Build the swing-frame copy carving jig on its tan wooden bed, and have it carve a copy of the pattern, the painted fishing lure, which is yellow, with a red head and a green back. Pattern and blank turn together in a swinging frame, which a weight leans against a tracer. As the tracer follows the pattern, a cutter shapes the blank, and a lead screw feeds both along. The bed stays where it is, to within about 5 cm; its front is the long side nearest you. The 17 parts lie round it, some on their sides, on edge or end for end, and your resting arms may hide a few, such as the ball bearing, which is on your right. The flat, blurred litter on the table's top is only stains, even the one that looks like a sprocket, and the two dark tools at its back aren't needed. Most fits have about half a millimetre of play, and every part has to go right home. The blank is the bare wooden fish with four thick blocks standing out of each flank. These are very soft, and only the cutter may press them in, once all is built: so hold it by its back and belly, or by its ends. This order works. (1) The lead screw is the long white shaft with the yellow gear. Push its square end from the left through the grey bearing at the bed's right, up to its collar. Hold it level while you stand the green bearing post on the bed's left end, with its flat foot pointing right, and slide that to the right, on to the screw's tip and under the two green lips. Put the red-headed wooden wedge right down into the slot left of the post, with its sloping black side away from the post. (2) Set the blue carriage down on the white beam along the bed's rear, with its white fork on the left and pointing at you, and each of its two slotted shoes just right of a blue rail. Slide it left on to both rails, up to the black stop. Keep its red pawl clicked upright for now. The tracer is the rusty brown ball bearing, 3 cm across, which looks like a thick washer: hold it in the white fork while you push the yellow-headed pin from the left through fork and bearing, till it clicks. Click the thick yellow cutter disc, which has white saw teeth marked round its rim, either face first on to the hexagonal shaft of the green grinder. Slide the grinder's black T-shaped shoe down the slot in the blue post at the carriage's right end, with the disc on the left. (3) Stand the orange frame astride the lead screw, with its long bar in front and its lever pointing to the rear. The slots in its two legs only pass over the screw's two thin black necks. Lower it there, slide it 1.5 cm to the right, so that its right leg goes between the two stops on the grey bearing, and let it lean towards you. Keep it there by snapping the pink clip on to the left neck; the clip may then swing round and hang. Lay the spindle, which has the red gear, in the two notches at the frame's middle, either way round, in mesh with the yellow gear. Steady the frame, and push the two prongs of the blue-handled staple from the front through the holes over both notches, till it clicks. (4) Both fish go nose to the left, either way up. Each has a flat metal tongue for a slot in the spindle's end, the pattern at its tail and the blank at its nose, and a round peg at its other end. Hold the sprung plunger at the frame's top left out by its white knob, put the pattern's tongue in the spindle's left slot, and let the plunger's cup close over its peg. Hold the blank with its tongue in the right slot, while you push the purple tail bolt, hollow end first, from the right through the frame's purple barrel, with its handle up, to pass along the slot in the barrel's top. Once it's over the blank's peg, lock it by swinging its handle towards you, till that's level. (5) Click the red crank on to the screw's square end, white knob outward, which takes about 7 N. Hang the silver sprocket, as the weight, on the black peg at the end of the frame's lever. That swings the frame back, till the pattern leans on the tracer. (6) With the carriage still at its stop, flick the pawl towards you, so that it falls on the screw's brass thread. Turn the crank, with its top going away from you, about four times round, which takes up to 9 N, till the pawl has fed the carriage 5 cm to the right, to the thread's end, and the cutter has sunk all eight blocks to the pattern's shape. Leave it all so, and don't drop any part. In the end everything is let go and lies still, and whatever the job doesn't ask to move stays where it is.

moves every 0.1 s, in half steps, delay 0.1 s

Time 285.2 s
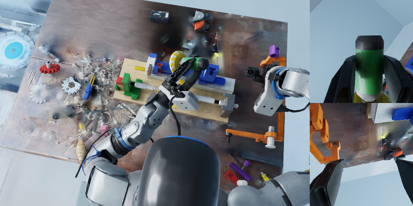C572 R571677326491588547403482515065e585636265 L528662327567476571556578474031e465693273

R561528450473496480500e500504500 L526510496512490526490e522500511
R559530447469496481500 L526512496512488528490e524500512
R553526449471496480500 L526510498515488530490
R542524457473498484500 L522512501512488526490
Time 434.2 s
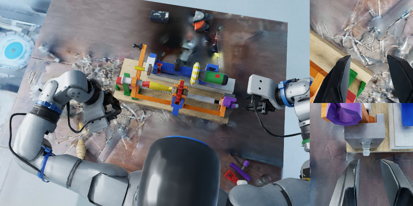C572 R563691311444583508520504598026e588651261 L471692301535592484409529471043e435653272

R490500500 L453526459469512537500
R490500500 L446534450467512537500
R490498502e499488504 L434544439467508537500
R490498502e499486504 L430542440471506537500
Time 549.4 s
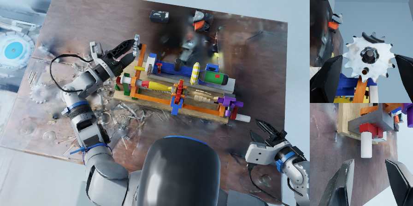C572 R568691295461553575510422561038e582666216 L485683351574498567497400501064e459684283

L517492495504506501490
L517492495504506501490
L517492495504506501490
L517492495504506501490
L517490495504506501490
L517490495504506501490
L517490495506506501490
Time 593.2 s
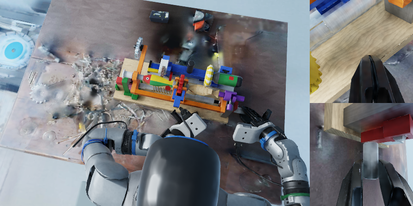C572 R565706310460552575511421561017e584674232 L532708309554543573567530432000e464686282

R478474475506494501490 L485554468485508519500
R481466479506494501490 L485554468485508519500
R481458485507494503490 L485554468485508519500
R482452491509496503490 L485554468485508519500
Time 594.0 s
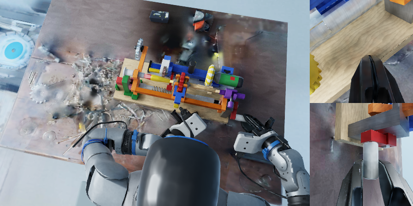C572 R564698303460553575509421561017e584669224 L532708309554543573567530432000e464686282

R495442523511498504490 L485554468485508519500
R498448529510498502490 L485554468483508519500
R499452533510500502490 L485554468485508519500
R501468530 L485554468485508519500
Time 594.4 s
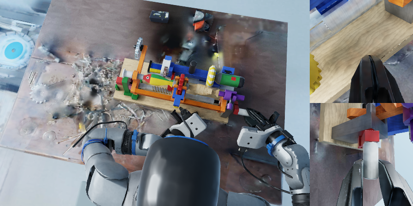C572 R564692306460552576510420560017e586668226 L532708309554543573567530432000e464686282

R503476532504500501490 L485554468485508519500
R503482536 L485554468485508519500
R505490536504500501490 L485554468485508519500
R505500534502500502490 L485554468483508519500
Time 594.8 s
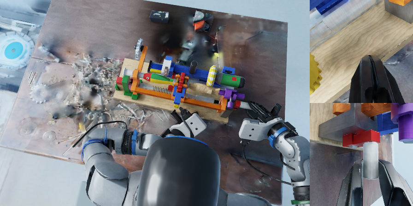C572 R565690310460552575509421560017e587668230 L532708309554542573567530432000e464686282

R505508534500500502490 L485554468483508519500
R505518530498500500490 L485554468485508519500
R504526526 L485554468485508519500
R503534520 L485554468485508519500
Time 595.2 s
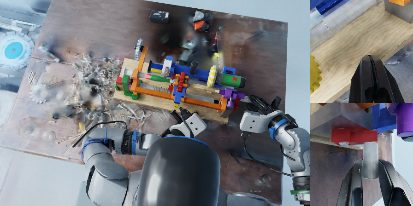C572 R566691315460553575510421561017e587669235 L532708309554542573567530432000e464686282

R500540516498498500490 L485554468485508519500
R497546509 L485554468485508519500
R496548503494498499490 L485554468483508519500
R493548493494496499490 L485554468483508519500
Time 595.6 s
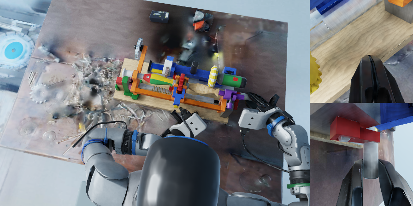C572 R567696318460551576510420560017e586671238 L532708309554542573567530432000e464686282

R490550487493496497490 L485554468483508519500
R487548480494494499490 L485554468485508519500
R484546474494494499490 L485554468485508519500
R481534470496494501490 L485554468485508519500
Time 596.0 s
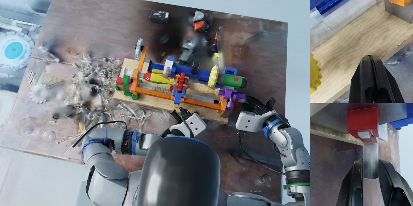C572 R567702317461552576510421560017e585673238 L532708309554543573567530432000e464686282

R481526469498494500490 L485554468485508519500
R479514469502494500490 L485554468485508519500
R479506469502492500490 L485554468485508519500
R479496469502492502490 L485554468485508519500
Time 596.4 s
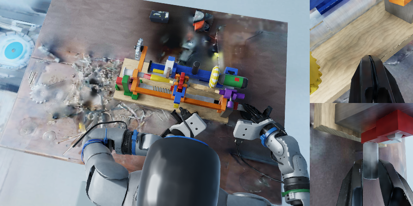C572 R566706312460552575511421561017e584674234 L532708309554543573567530432000e464686282

R477488469504492501490 L485554468485508519500
R477480471504494501490 L485554468485508519500
R480470475506494501490 L485554468485508519500
R481462481506494501490 L485554468485508519500
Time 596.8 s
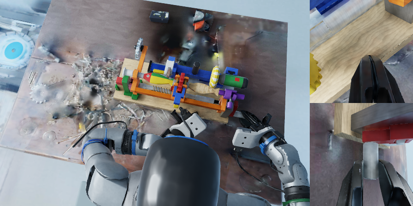C572 R565705307460552575510421561016e584672229 L532708309554542573567530432000e464686282

R482456487509496503490e497494478 L485554468485508519500
R483450495509496503490e498496484 L485554468485508519500
R486446500511496504490 L485554468483508519500
R489444506511496504490 L485554468483508519500
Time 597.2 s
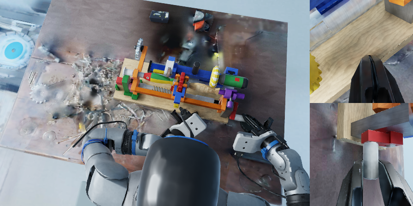C572 R564701303460553575510421561017e584670225 L532708309554542573567530432000e464686282

R490442512511498504490 L485554468483508519500
R492454513510498502490 L485554468485508519500
R492466511510498502490 L485554468485508519500
R491476509510498502490 L485554468485508519500
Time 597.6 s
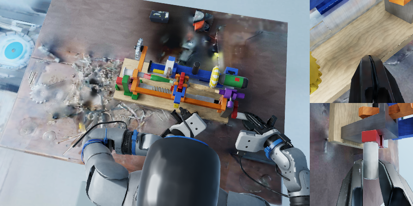C572 R564695303460552575510421560017e585668224 L532708309554543573567530432000e464686282

R491482509509498503490 L485554468485508519500
R491484507509498503490 L485554468485508521500
R491484507507498503490 L485554468485508521500
R491484507509498503490 L485554468485510519500
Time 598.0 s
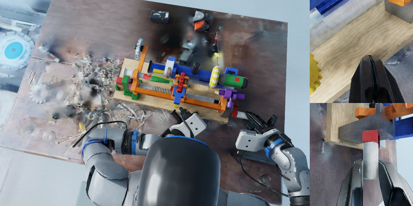C572 R564694304460552576510420560017e585668224 L532708309554543573567530433000e464686282

R491484507509498503490 L485554468483510519500
R491484507509496503490 L485554468483510519500
R491484507509496503490 L485554468485508521500
R491484507509498503490 L485554468485508519500
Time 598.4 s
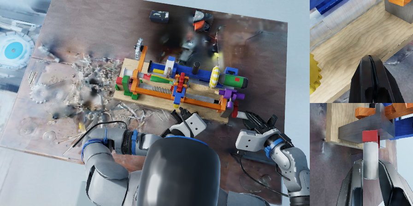C572 R564694304460552576510420560017e585668224 L532708309554543573567530432000e464686282

R495490505504498501490 L485554468485508519500
R496496503502500500490 L485554468483510519500
R496496503502500502527 L490534477490506514500
R497494505504500501527 L496514486495504507500
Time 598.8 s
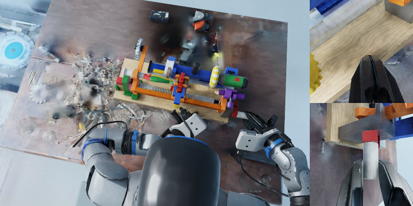C572 R564694304460552576510420560019e585668224 L532708309554543573567530433000e464686282

R499496504502498502520 L501496496500502502500
L505482503505500495500
R507496493 L499472496
R511492482 L496462488
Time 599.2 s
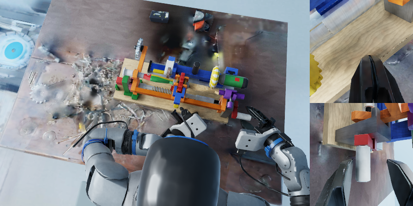C572 R563693304459550576510419558042e585668224 L532708309554543573567532432000e464686282

R518482471 L494468475498510488500
R517472467 L497482464497518478500
R521464464 L494490460495526470500
R523460464 L499492454495534464500
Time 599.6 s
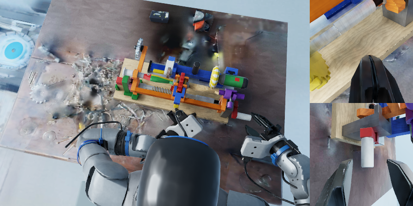C572 R566691298459551576511421560042e584664219 L530705306560539570565526429000e459684281

R523456466 L487486455495538466500
R521454468 L479480455493542469500
R516452475 L463478457495544479500
R513454480 L455476458495544483500
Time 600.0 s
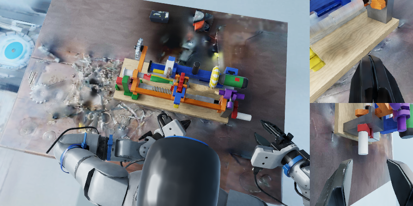C572 R570685292459551576510420559042e583659213 L525704300578531555553514417000e447678276

R509468491 L469482470498528488500
R506482497 L470488474497520494540
R504496499 L470494476498518498540
L459498480499516504535
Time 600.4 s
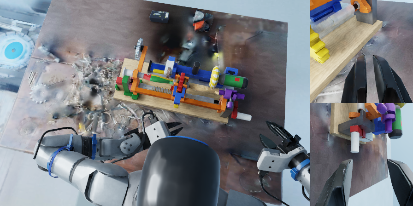C572 R571680290459550576510419558042e582657212 L518701297587527541540511409019e439669273

R504502499 L477498483498512500515
R504502499 L480500487500508502500
R504502499 L480502489500506502500
R504502499 L476502491501506504500
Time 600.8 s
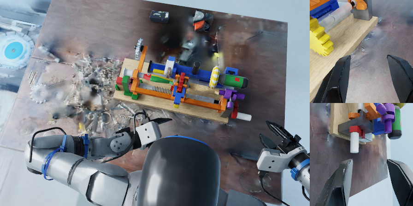C572 R571680290458550576509419558042e582657212 L513700295589527536533513407044e436664271

R504502499 L480502491
R506502499 L483502493498504502500
R504502499 L485504492
R504502499 L485504492499502504500
